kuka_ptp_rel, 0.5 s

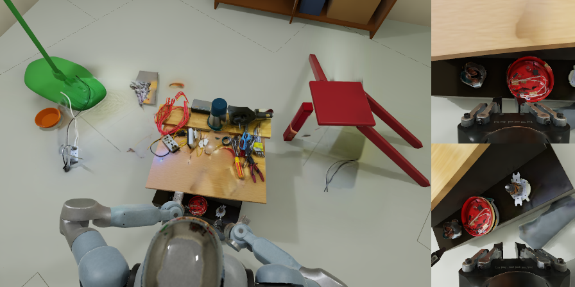R joints -58 48 -24 106 115 3 43, 294 -56 148, 32 39 -87, -55 -67 -50, 20. L joints 10 -50 71 -100 -105 11 -54, 376 114 145, 34 -6 -94, -19 -98 -1, 21. Camera 2 -42 1514, 49 0 -87, 5 -100 2

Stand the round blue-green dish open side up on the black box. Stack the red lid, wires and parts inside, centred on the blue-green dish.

R: GRIP(20.4)
L: PTP_REL {A1 0.07, A2 0.00, A3 -0.01, A4 0.02, A5 0.11, A6 0.02, A7 -0.01}
L: GRIP(22.3)
